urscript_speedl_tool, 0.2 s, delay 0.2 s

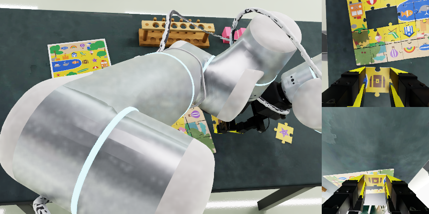R 313 779 415, -51 86 -5, 8 -1 -100, 50. L 277 783 412, 0 100 0, -9 0 100, 51. Camera 850, 13 86 49, 99 -15 0

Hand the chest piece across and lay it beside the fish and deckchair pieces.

speedl(in_tool([-0.001, 0.002, 0.001, 0.00, 0.00, 0.00]), a=5) # right
rq_move(59) # right
speedl(in_tool([0.001, -0.002, 0.000, 0.01, 0.01, 0.01]), a=5) # left
rq_move(123) # left
